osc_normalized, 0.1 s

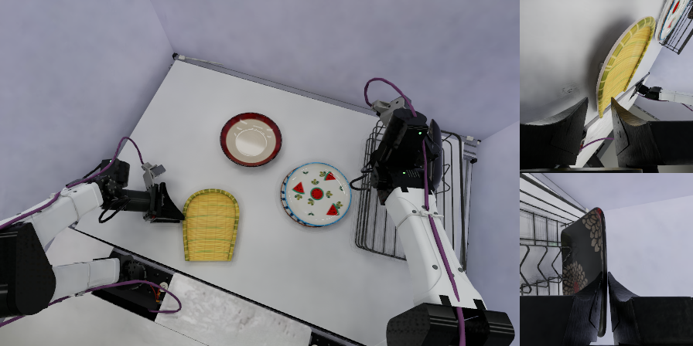R 538 -325 220, 75 -58 -33, 7 -43 90, 7. L 192 254 41, 31 -72 -63, 27 -57 78, 34. Camera 159 -21 748, 32 12 -94, 33 -94 -1

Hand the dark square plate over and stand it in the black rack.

[-0.002, -0.001, -0.025, 0.008, 0.005, 0.001, 1.00, 0.000, -0.005, -0.006, 0.000, 0.000, 0.000, 0.27]
